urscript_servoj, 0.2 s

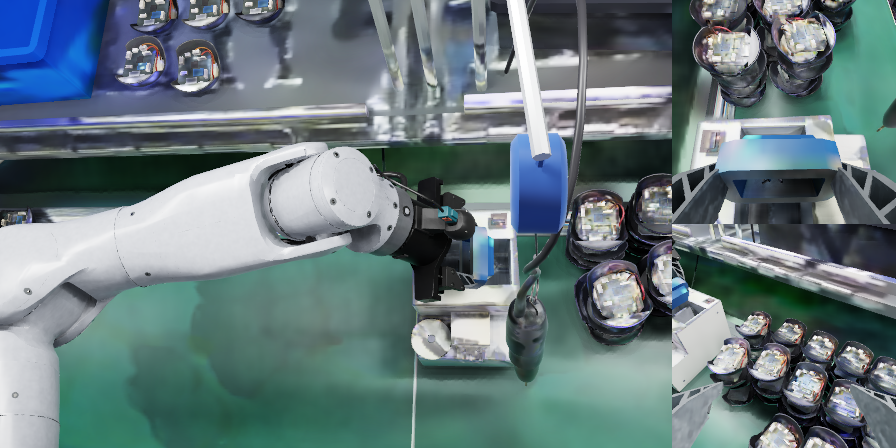R joints -3 41 -3 -98 61 10 63, 256 -506 301, 73 39 -56, 48 -88 2, 82. L joints 9 -74 -1 -91 -61 51 -25, 371 -173 191, 0 -57 -82, -100 -1 0, 58. Camera 159 -199 966, 30 24 -92, 7 -97 -23
servoj([-0.0566, 0.7114, -0.0479, -1.7064, 1.0677, 0.1694, 1.1014]) # right
rq_move(2) # right
servoj([0.1574, -1.2853, -0.0120, -1.5838, -1.0656, 0.8888, -0.4345]) # left
rq_move(77) # left

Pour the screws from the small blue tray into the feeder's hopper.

servoj([0.2128, -1.1676, 0.0033, -1.6482, -1.0839, 0.7060, -0.3942]) # left
rq_move(125) # left
